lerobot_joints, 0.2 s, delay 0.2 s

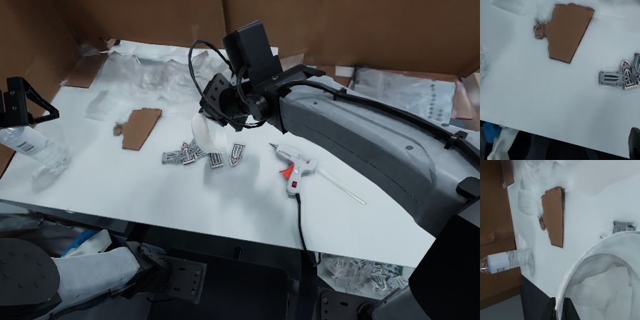R joints 40 108 85 -19 -28 64, 343 164 183, 21 79 -58, -8 -58 -81, 6. L joints 52 80 101 -88 17 33, 206 417 301, 45 11 -89, 27 -96 2, 98. Camera 55 -1 556, 42 16 -89, 18 -98 -9
{"right_j1.pos": 40.3, "right_j2.pos": 107.7, "right_j3.pos": 84.8, "right_j4.pos": -18.5, "right_j5.pos": -27.7, "right_j6.pos": 63.8, "right_grip.pos": 6, "left_j1.pos": 52.1, "left_j2.pos": 80.2, "left_j3.pos": 100.5, "left_j4.pos": -88.0, "left_j5.pos": 16.8, "left_j6.pos": 33.3, "left_grip.pos": 100}

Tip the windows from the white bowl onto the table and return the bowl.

{"right_j1.pos": 34.8, "right_j2.pos": 104.1, "right_j3.pos": 87.9, "right_j4.pos": -33.7, "right_j5.pos": -25.1, "right_j6.pos": 44.3, "right_grip.pos": 0, "left_j1.pos": 52.1, "left_j2.pos": 80.2, "left_j3.pos": 100.5, "left_j4.pos": -88.0, "left_j5.pos": 16.8, "left_j6.pos": 33.3, "left_grip.pos": 100}
